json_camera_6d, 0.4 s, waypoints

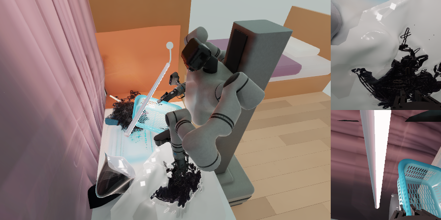R -37 -43 959, -75 48 -45, -13 57 81, 15. L 75 308 778, 11 85 51, 80 -38 46, 25. Camera 840, 0 -74 -67
{"right": {"position": [-0.037, -0.043, 0.959], "rotation": [-0.645, -0.668, 0.371, -0.125, 0.572, 0.811], "gripper": 0.015}, "left": {"position": [0.075, 0.308, 0.778], "rotation": [-0.584, -0.362, 0.727, 0.804, -0.378, 0.458], "gripper": 0.025}}

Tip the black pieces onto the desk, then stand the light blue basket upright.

{"right": {"position": [-0.034, -0.053, 0.961], "rotation": [-0.651, -0.641, 0.406, -0.144, 0.629, 0.764], "gripper": 0.000}, "left": {"position": [0.075, 0.309, 0.777], "rotation": [-0.577, -0.366, 0.730, 0.810, -0.370, 0.455], "gripper": 0.025}}
